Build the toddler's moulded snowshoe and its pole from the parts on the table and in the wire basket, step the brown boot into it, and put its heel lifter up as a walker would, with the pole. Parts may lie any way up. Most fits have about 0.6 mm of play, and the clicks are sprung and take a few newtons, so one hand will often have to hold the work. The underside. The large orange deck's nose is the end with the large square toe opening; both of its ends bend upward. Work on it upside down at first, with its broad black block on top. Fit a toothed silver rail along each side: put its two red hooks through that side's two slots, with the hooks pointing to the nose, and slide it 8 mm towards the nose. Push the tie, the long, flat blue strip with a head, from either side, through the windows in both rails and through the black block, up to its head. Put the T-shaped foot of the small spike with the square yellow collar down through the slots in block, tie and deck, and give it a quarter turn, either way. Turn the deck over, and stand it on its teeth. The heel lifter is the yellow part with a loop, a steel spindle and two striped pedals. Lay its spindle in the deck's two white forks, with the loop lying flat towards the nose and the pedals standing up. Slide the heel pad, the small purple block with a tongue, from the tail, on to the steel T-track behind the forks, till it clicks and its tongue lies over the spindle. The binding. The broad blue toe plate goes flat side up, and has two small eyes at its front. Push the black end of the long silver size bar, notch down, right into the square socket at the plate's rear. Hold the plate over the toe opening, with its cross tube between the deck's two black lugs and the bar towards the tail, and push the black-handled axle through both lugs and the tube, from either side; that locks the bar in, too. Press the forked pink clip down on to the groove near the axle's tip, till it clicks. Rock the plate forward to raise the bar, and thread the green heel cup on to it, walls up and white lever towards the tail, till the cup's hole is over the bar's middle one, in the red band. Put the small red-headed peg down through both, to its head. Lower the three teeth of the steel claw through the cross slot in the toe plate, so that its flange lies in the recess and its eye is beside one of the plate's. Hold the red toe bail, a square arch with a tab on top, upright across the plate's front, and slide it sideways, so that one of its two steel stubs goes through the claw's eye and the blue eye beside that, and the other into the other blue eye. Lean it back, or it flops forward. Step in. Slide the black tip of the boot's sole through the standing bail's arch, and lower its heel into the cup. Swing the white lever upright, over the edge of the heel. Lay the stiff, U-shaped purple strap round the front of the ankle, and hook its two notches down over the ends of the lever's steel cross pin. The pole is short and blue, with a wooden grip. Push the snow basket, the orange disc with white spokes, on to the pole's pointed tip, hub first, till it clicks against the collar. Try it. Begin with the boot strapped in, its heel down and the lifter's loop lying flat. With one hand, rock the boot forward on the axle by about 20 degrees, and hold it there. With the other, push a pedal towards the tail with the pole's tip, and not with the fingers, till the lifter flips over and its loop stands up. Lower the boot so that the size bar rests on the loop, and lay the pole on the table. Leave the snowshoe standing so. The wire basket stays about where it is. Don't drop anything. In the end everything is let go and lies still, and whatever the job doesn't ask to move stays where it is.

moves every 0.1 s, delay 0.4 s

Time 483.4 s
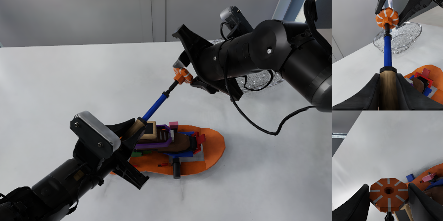C557 R509601340454576545568563463046 L487609313556527578577517439020

R486510487496496501490
R484510485496496501490
R485509484496496501490
R486509484496496501490 L501498500
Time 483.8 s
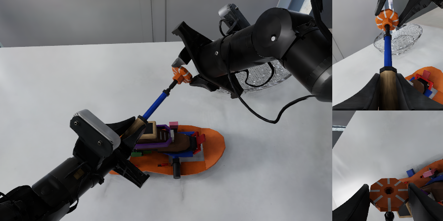C557 R508600339451577540568563463046 L487608313556526579577517439020

R486509484495496501490 L501498500
R486509484495496500490 L501498500
R487508484495497500490 L501498500
R487508484495497500490 L501498500
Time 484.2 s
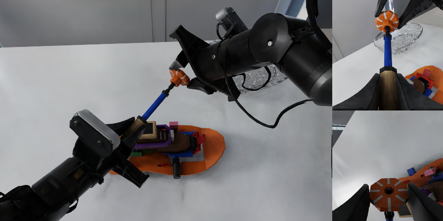C557 R507601338450577540568563464046 L487609313556527579578517439020

R487508484495497500490 L501498500
R487508484496497500490 L502498500
R487508484496497501490 L502498500
R487508484496496501490 L502498500
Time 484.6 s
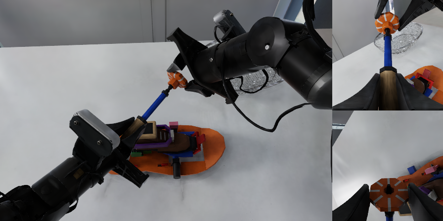C557 R506602337450577540568563463046 L486609313555527579578517439020

R487508485495496500490 L502498500
R488508485495497500490 L502498500
R487508484495497500490 L502498500
R487508484496497500490 L502498500
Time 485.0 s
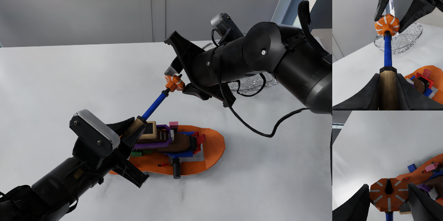C557 R505602336450577540568563463046 L486609313555527579578517439019

R487508484496497500490 L502498500
R487508484496496500490 L502498500
R488507485496496500490 L502498500
R487507484495496500490 L502497500
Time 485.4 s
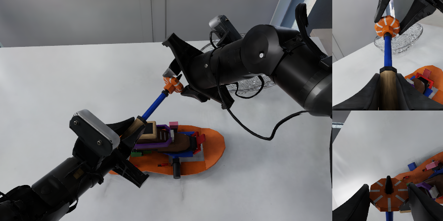C557 R504603335450577540568563463046 L486609313555527579578517439019

R486508483495496500490 L502498499
R485508482495496500490 L502497500
R485508482495496500490 L502497500
R485508482495496500490 L502497500
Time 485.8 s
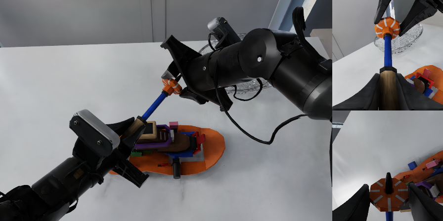C557 R503603334450577540568564463046 L486609313555527579578517439019

R484508481495496500490 L502497500
R483508481495496500490 L502497500
R500500500500500500490 L502497500
L502496500
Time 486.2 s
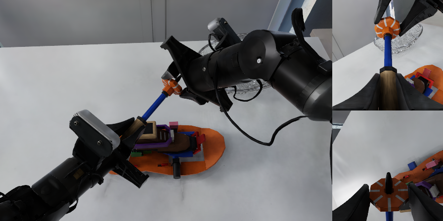C557 R503603334451577541568563463046 L486609313555527579578517439019

R498501498 L502496500
R498501498 L502496500
R498501498 L502497500
R498501497 L502497500
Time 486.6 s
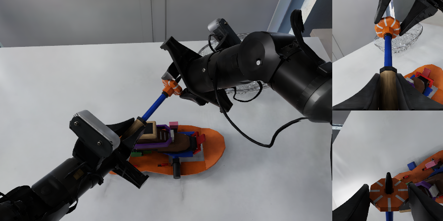C557 R503603334451577541568563463046 L486609313555528579578517439019

R498501497 L502496500
R498501498 L502496500
R498501498 L502497500
R498501498 L502496500
R498501498 L502497500
R498501498 L502497500
R501501501 L500499500
R505500503501500500490 L498502500500500500490
R504500503500500500519 L498501500
R503501502500500500519 L498501500
R504497492499498496516 L490501499493497498490
R510490489501497493500 L481504497486494497490
R506498483503492482500 L462513494475486496490
R500508481504488474500 L447521491467480496490
R490520482508484465500 L431528486461471495490
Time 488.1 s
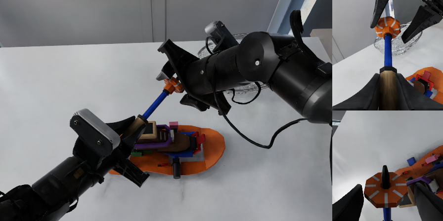C557 R501604331450578538569563463062 L487608314556526579578517439020

R484526484511482460500 L421531481460463496490
R492521497510489471500 L440525484470474498490
R493518504512491474500 L440519477472472499490
R491515509515492474500 L436515470470468499490
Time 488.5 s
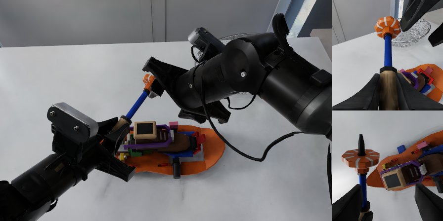C557 R499604321460586532583549474063 L477608312548539579586497449020

R490517515517493477500 L450505456466471500490
R490520518515494481500 L470499446464478502490
R498513521510498490500 L510491440466501504490
R504505522507500496500 L542486437468520504490
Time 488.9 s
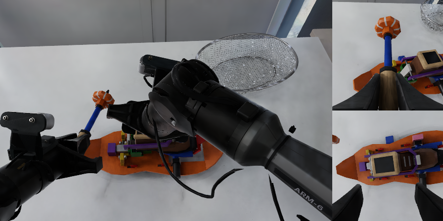C557 R492611313483592535598519497063 L458612307524562575597481484020

R506499520505502499500 L553499446471528503490
R505497519505502500500 L551514456473527504490
R505497518505502501500 L530534476480517505490
R505498518504502501500 L512543491486508505490
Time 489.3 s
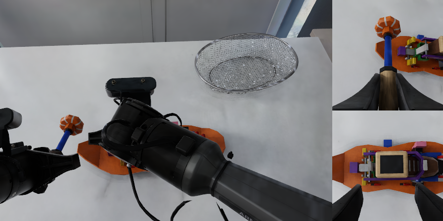C557 R488618312497589545600500507063 L453607294514583555598479507020

R504498515503502501500 L500534496492503504490
R503499510 L496523496495501503490
R501500505 L495514493495500503490
L494512492495500503490
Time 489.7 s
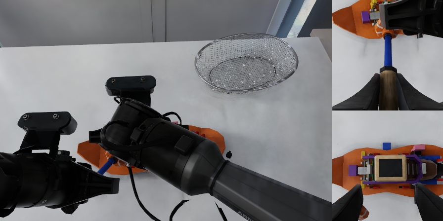C557 R488617314497588547600499507063 L470608285525592531597479486020

L494512492495500503490
L494511492495500503490
L495510492496500502490
L496507494496500502490
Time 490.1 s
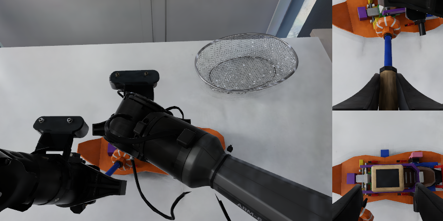C557 R489617317497588548600500506063 L471613286524593529597479485020

L497504495497500501490
L498502497
hold
hold
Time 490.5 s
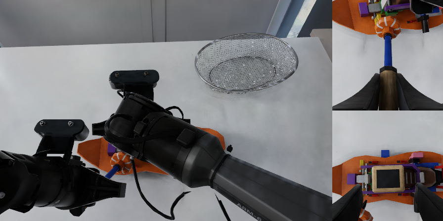C557 R489617317497587548600500506063 L470615284523593527597480485020

hold
hold
R501509503
R501516505501500499500
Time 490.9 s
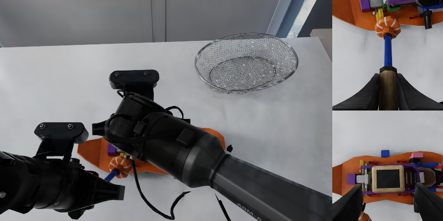C557 R489617317497587548600500506063 L469616284523594525597480486020

R501520506
R502518504
R502515504
R502513505
R502512505
R502512504
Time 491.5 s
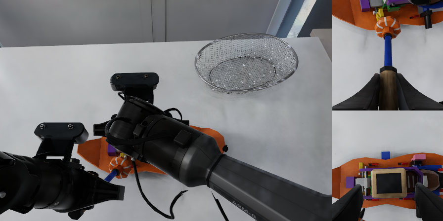C557 R488621319497587549600500505063 L469616283523594525597480486020

R502511503
R502510502
R502509502
R502508501
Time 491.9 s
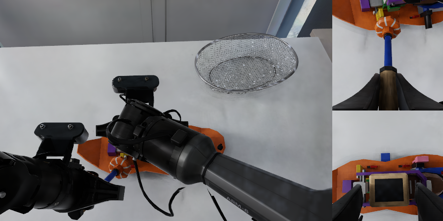C557 R488624320497587550600500505063 L469616283523594525597480486020

R502506500500499499460
R502504499500499499460
R502503499500499499460
R502503499500500499460
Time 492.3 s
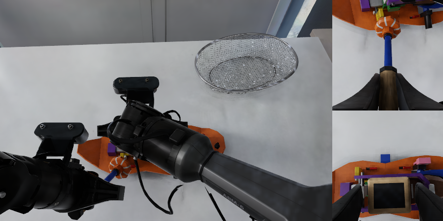C557 R488626322497587550600500505063 L469616283523594525597480486020

R502503498500500499460
R502503498499500499460
R501503498
R501503499
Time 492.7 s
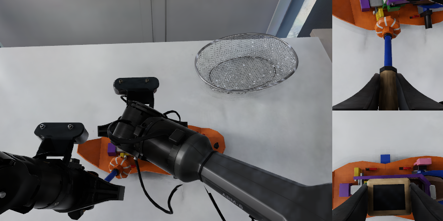C557 R488627322497587550600500506048 L469616283523594525597480486020

R501503499
R501503499
R501502499
R501502499
R501502499
R501502499
R501502499
R501502499
hold
R504498500500500505490
R507495500500500510490
R510493500500500514490
R511493500500500516490
R511494500500500515490
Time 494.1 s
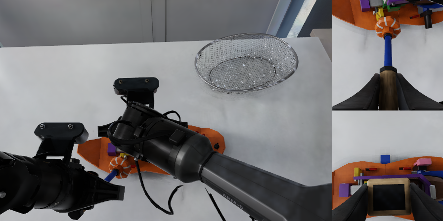C557 R488627322497587550600500506048 L469616283523594525597480486020

R510495500500500513490
R508496500500500511490
R507496500500500510490
R507497500500500510490
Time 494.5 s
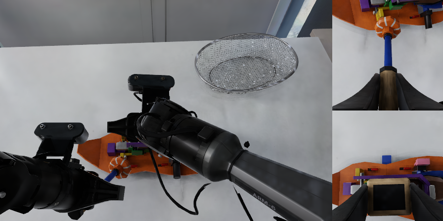C557 R491625322485586549599514506048 L469616283523594525597480486020

R508497500500500510490
R505498500500500508490
R503498500500500505490
hold
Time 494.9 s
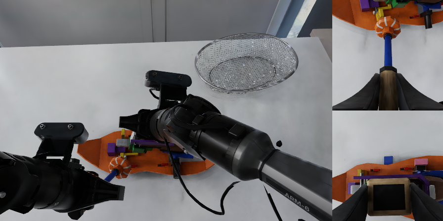C557 R494623322475584549597525506048 L469616283523594525597480486020

hold
hold
hold
hold
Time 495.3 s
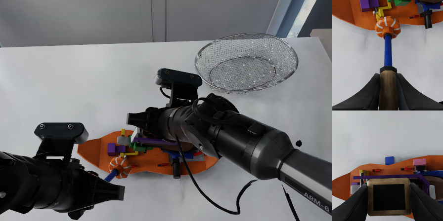C557 R496622322469582548595532506048 L469616283523594525597480486020

hold
hold
hold
L500504504
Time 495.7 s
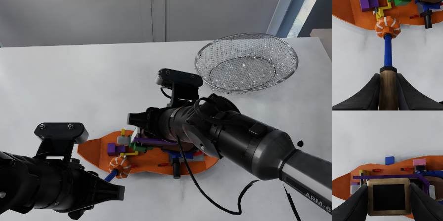C557 R496622322469582548594533506048 L469616283523594525597480486020

L500507507
L501510510
L502512512
L502513513
L502513514
L499510511
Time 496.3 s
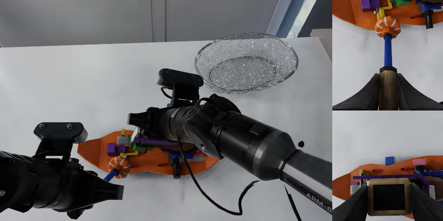C557 R496622322468582548594533506048 L469616284523594524597480486020

L495506507
L492504504
L490504503
L490503503
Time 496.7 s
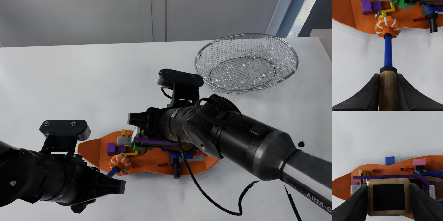C557 R496622322468582548594533506048 L469620287523594524597480486020

L490502504
L491502504
L492502504
L493502503
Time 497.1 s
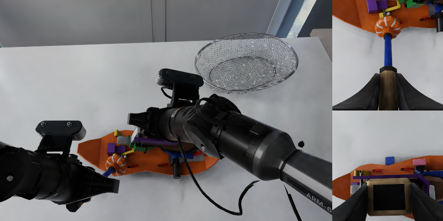C557 R496622322468582548594533506048 L465622287522595523597481486020

L493502503
L495502503
L495502504
L495502504
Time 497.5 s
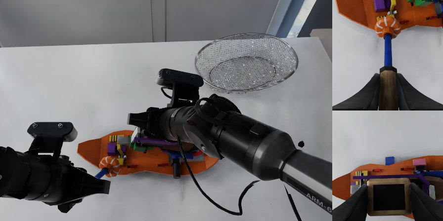C557 R496622322468582548594533506048 L462623287522595523597480486020

L496501504
L499500503
L500499503
L501499503
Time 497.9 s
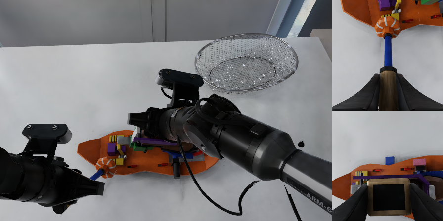C557 R496622322468582548594533506048 L460624287523595523597480486020

L501499503
L501499504
L501499503
hold
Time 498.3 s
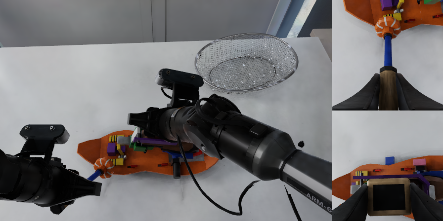C557 R496622322468582548594533506048 L459624287523595523597480486020

hold
hold
hold
R498501500501500498490 L499498496
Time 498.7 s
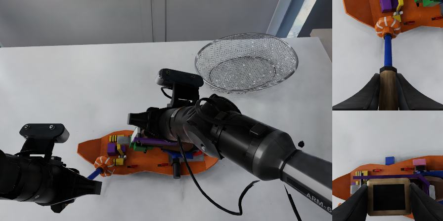C557 R496622322468582548594533506048 L459624288523594524597480486020

R497501500501500497490 L497495492500501501490
R496502500500500495490 L496492489
R495502501500500494490 L496492488
R495502501500500494490 L495494487
R497501501500500496490 L495497490
R497501501500500496490 L495498491
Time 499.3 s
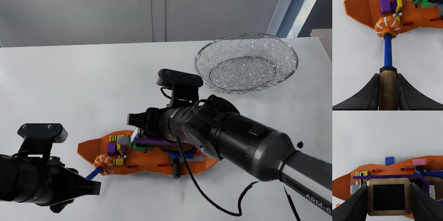C557 R496622322469582549595532506048 L459622287524594526597480485020

R497502501500500495490 L495498491
R496502501500501495490 L495497490
R497502501501501495490 L496497490
R497502501500501496490 L496497491
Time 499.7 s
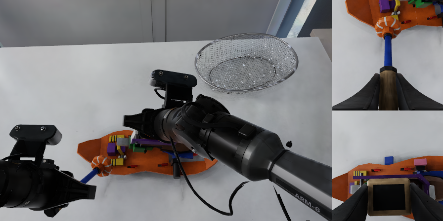C557 R495623322473583549596528506048 L458620285524593526597480485020

R498501501 L497499493
L497500495
L497501496
L498501496
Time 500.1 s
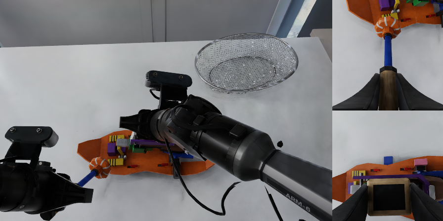C557 R494623322476584549597524506048 L458618284524593526597480485020

L498501496
L498501496
L498501497
L499500498
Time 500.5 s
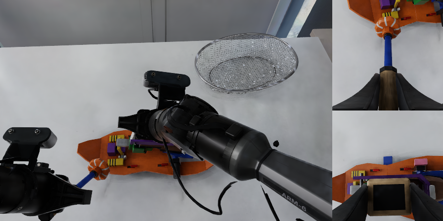C557 R494623322477584549597523505048 L457618283524594526597480485020

hold
hold
hold
hold
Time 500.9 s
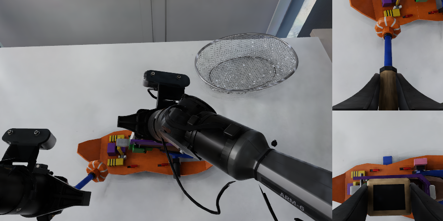C557 R493623322478584549597523505048 L457618282523594525597480485020

hold
R501499500
R503499500500501500490
R503499500500500500519
R503499500500500500519
R504488493500500500516 L501502514504498499490
R506474486 L501505528507496497490
